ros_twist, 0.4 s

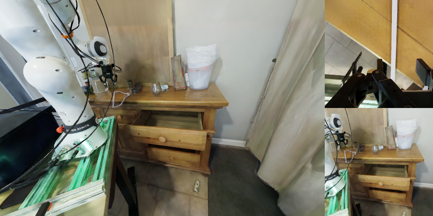R 83 468 111, -10 -1 -100, 99 5 -10, 51. Camera 247 -493 299, 24 86 -46, 94 -32 -10

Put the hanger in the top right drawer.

twist: {linear: {x: -0.010, y: 0.004, z: -0.115}, angular: {x: 0.00, y: 0.00, z: 0.02}}
gripper: {position: 0.035}
